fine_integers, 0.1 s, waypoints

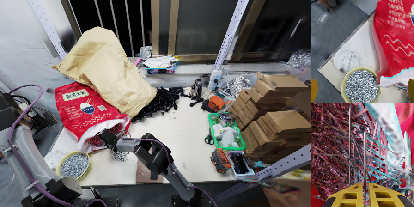R 339 240 33, 51 43 -74, -56 -48 -67, 2. L 236 443 354, 46 41 -79, 67 -74 0, 93. Camera -91 -50 827, 69 -1 -72, -3 -100 -1
33936,24033,3251,-22206,10261,-4007,202,23560,44309,35445,-25878,-9929,-8867,9300

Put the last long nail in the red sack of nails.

35387,25793,4251,-21616,10054,-4339,0,23641,44244,35515,-25924,-9835,-8880,9300
